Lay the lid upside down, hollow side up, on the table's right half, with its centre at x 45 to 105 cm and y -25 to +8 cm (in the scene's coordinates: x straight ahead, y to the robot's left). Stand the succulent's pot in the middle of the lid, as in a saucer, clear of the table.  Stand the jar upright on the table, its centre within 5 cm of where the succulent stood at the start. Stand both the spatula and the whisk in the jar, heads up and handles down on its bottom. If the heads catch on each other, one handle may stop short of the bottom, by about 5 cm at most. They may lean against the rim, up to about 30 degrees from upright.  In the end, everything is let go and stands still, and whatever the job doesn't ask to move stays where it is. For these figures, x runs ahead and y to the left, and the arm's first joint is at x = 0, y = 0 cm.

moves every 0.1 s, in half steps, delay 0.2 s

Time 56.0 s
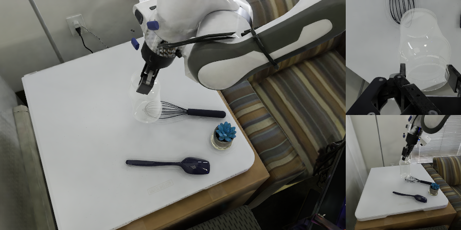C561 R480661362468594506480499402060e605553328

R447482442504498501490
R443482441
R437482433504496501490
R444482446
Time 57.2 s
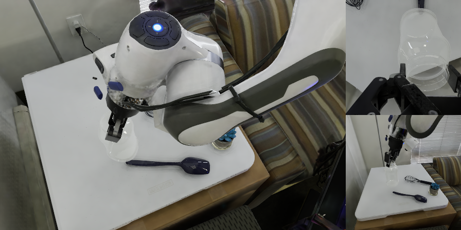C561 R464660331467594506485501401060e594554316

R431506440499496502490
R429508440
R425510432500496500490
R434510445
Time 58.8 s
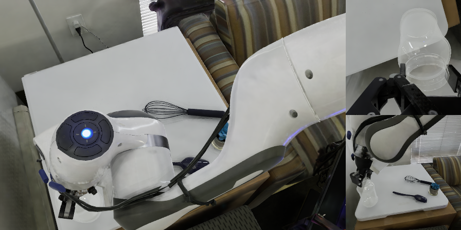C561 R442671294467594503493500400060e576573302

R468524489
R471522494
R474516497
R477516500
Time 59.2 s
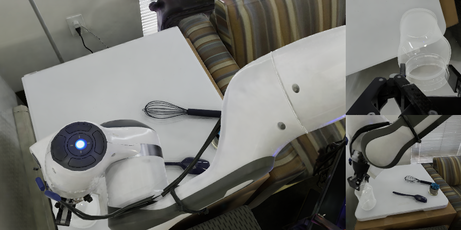C561 R440674292467594502493500400060e574577300

R479516501
R479512501
R480512499
R478514498
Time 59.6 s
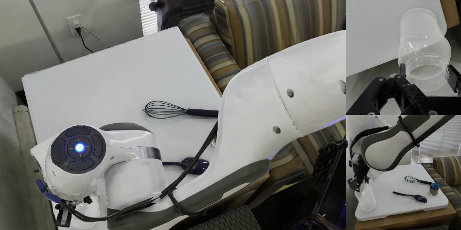C561 R439677292468595502493500400060e573579300

R478514498
R478514498
R478510498
R478508498
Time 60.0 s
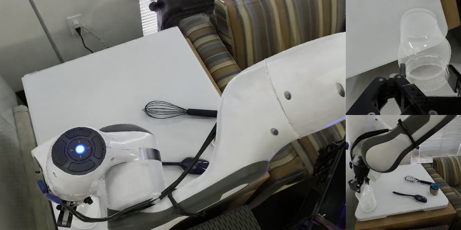C561 R440678292468595502493500400060e573580300

R478508498
R478508498
R480508499
R485506500
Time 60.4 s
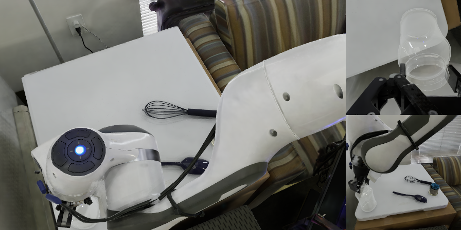C561 R439678292468595502493500400060e572581300

R491506502
R497506503
R499506502
R501506502
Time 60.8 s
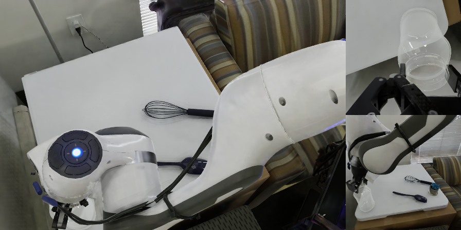C561 R437678292466594502493500400060e572583299

R504506501
R504506501
R506506502
R506506502
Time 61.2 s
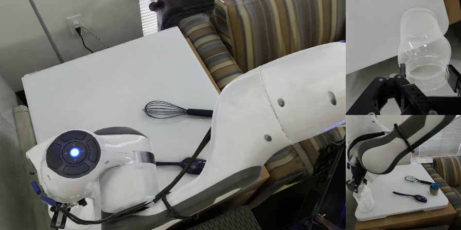C561 R436678292466594503493500400060e571584299

R506506502
R506506502
R506506502
R506506502500498500520
R506506502500498500520
R506506502500498500520
R502500501499500502513
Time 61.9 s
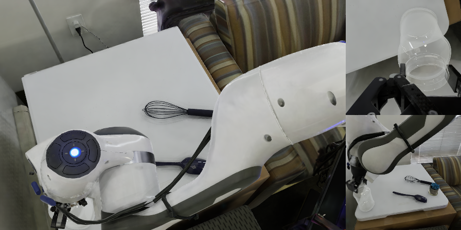C561 R436679292467594503494501400063e571584299

R499486498
R495478497
R495478495
R497480495
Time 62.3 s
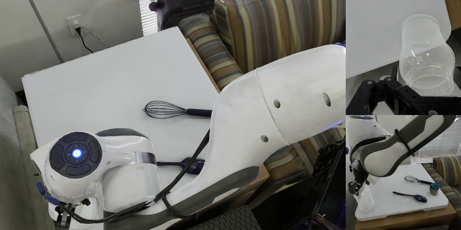C561 R437682292468595503494501400080e571585299

R501486496
R503494497
R505500497
R505504497
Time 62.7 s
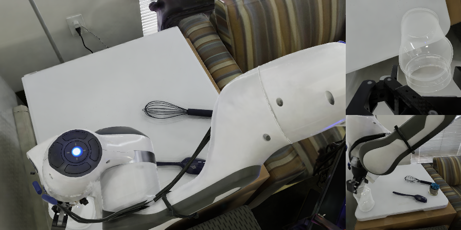C561 R436679292466594503495501400080e571584299

R506488500
R508470500
R523452506
R537442510499502498500
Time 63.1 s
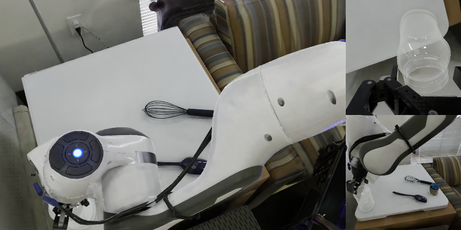C561 R437679291466594502495501400080e572582299

R563452521
R583466529498502493500
R578482525498502493500
R584502527498502493500
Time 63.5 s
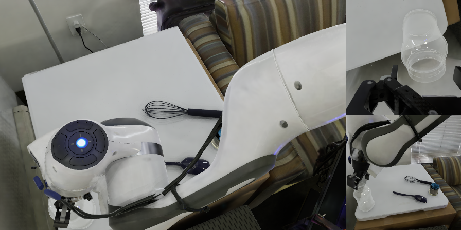C561 R440672293466594503495501400080e575575301

R586514525497502495500
R593524525
R573516520
R572516524
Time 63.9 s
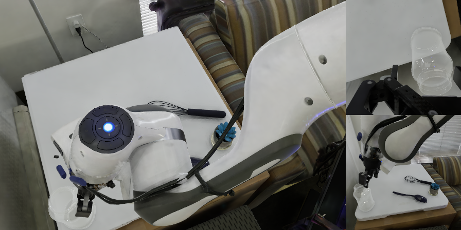C561 R451672298468595503496502400080e580566305

R574516526
R580520532499504498500
R563516527
R564516532
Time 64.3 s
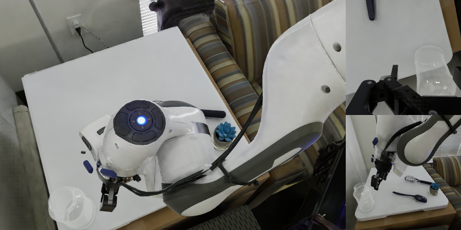C561 R462677301469595501496500400080e585560308

R565518534
R575524539
R558516532
R559518535
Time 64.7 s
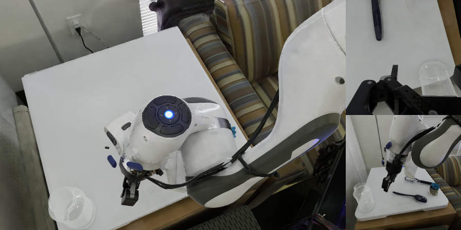C561 R473681305471596501494499400080e589556310

R561518535502500499500
R568524539
R549516534
R550518536
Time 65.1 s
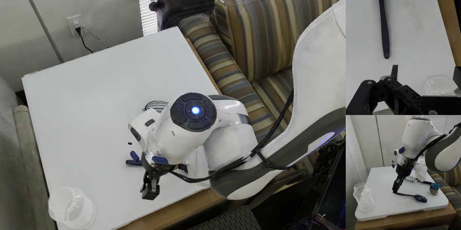C561 R484686309472596501494499400080e592554312

R554520537
R564526540
R547518533
R548520536502500499500
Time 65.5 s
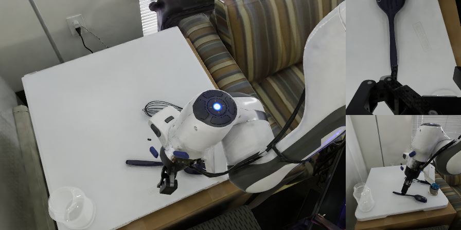C561 R494691314472596501494499400080e594552313

R550524538
R551526541
R540522536
R533520532
